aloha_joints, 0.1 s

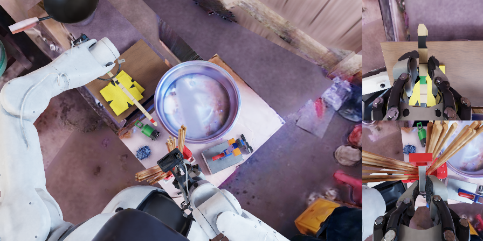R joints -23 -52 20 -133 -25 21 70, 289 36 265, 24 59 -77, 93 -38 0, 11. L joints -5 -43 38 -59 -93 52 3, 489 519 75, 10 34 -94, 96 -29 0, 15. Camera 236 -1 1176, 19 12 -97, 51 -86 0
[-0.079, -0.758, 0.664, -1.025, -1.618, 0.902, 0.051, 0.12, -0.395, -0.907, 0.352, -2.329, -0.433, 0.358, 1.230, 0.09]

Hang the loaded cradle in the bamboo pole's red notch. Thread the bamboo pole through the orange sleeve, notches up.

[-0.084, -0.760, 0.665, -1.027, -1.619, 0.899, 0.054, 0.00, -0.392, -0.908, 0.354, -2.332, -0.435, 0.362, 1.228, 0.00]
